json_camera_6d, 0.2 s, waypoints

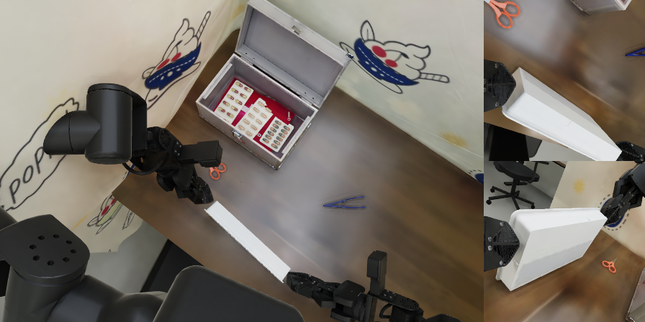R 116 264 940, -81 -19 56, 59 -17 79, 0. L -82 87 967, 41 51 75, -12 85 -51, 0. Camera 1085, 0 -20 -98
{"right": {"position": [0.116, 0.264, 0.940], "rotation": [0.060, -0.966, -0.251, 0.586, -0.170, 0.792], "gripper": 0.000}, "left": {"position": [-0.082, 0.087, 0.967], "rotation": [0.902, -0.122, -0.414, -0.119, 0.852, -0.510], "gripper": 0.000}}

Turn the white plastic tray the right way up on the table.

{"right": {"position": [0.116, 0.263, 0.947], "rotation": [0.036, -0.966, -0.256, 0.596, -0.185, 0.782], "gripper": 0.000}, "left": {"position": [-0.075, 0.094, 0.973], "rotation": [0.894, -0.117, -0.433, -0.142, 0.842, -0.521], "gripper": 0.000}}
